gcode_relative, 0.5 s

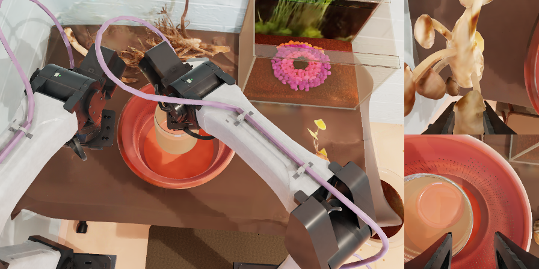R 311 -23 171, 35 -12 -93, 8 -98 16, 36. L 245 191 170, 12 20 -97, 6 -98 -19, 19. Camera -3 2 870, 36 -5 -93, 5 -100 7

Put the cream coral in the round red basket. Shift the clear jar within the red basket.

T1 G91 G1 X9.5 Y-1.6 Z-29.3 A-0.3 B0.3 C0.7 S36.0
T2 G91 G1 X0.0 Y0.0 Z0.0 A0.0 B0.0 C0.0 S0.0
